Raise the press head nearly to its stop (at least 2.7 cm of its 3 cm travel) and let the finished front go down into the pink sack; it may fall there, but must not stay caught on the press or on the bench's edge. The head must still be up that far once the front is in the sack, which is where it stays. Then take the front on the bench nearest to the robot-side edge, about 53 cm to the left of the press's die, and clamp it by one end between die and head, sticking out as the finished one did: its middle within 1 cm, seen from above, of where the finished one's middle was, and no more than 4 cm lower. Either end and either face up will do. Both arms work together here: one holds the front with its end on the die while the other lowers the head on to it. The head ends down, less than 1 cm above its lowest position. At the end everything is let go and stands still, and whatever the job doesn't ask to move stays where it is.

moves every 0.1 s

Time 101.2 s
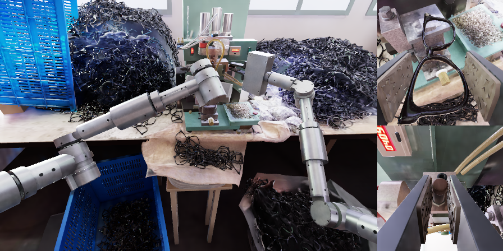C535 R546558447440502580500600498013e586606309 L525583415522564573594507466046e430572333 E500536

L501502501
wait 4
L499499500
L497498500
L498498500
hold
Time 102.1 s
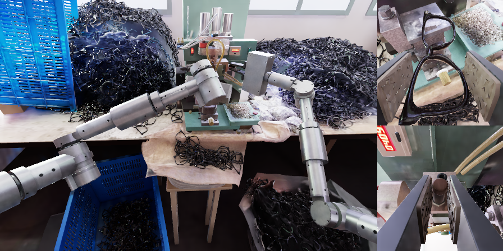C535 R546558447440502580500600498013e586606309 L524583416522564573594508466046e430572333 E500536

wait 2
R500506500
R500512500
R500518500
R499523500
R499523500
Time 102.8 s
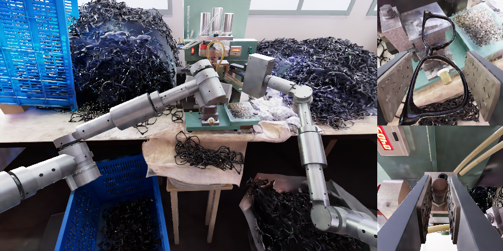C535 R547560446440498580499600502013e586608307 L524583416522565573594508466046e430572333 E500536

R500524500
R499521500
R499518500
R499514500
R499512500
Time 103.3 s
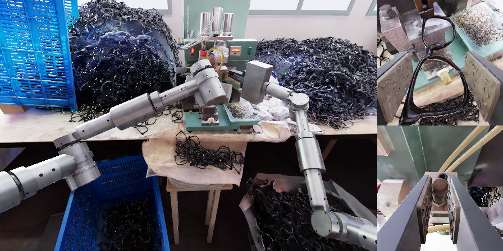C535 R547566447440497580499600503013e586609305 L524583416522565573594508466046e430572333 E500536

R500512500
R500511500
R499510500
R499509500
R500509500
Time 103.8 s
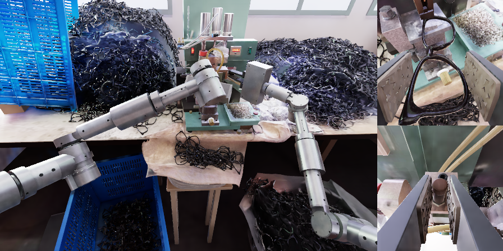C535 R547566447440496580499600503013e585610304 L524583416522564573594508466046e430572333 E500536

R500509500
R499508500
R499509500
R500509500
R500509500
R499503499498500500527 L500500500500500500523
R499498500498500499527 L500500500500500500523
R500497500498500500511 L500500500500500501509
R499494499
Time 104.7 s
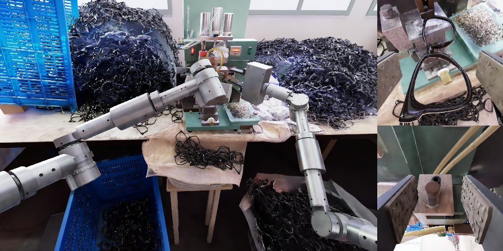C535 R547567447441499581500600501040e586610304 L524583415521565573594507466069e430572333 E500536

R505498491 L498493492
R512502482 L496486484
R520505473 L494478475
R525506467 L492473470
R522507470 L492476473
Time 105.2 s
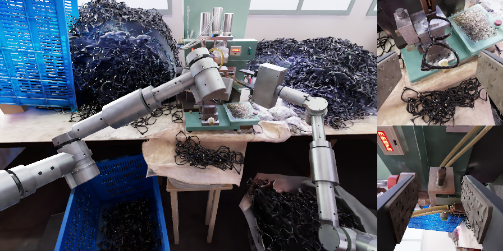C535 R556566435441499581501600501040e589615298 L521574404521565573594508466069e429571334 E500536

R519506474 L494479477
R510505486 L497488487
R502505496 L499496497
R499503499
R499503499
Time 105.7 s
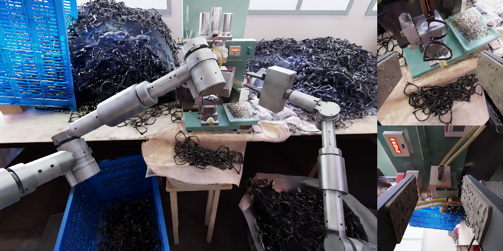C535 R560566430441499581500600501040e590617294 L520569400521564573594508466069e429570334 E500536

R499504500
R499504500
R499502500
hold
hold
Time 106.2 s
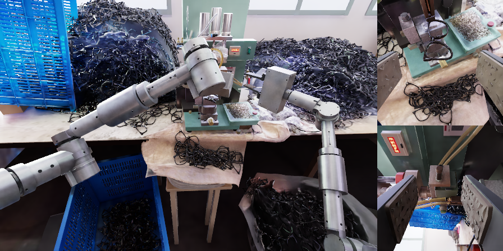C535 R560567430441499581500600500040e590617294 L520569400521565573594508466069e429570334 E500536

hold
hold
hold
hold
hold
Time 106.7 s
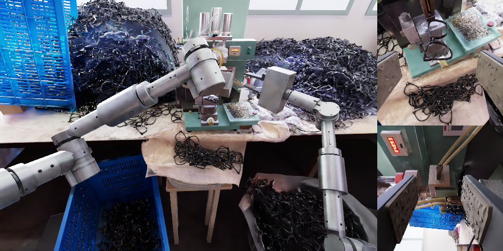C535 R560567430441500581500600500040e590617294 L520569400521565573594508466069e429570334 E500536

hold
hold
hold
hold
hold
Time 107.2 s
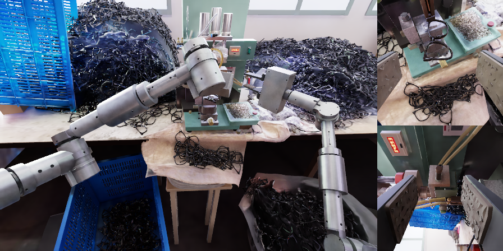C535 R560567430441500581499600500040e590617294 L520569400521565573594508466069e429570334 E500536

done
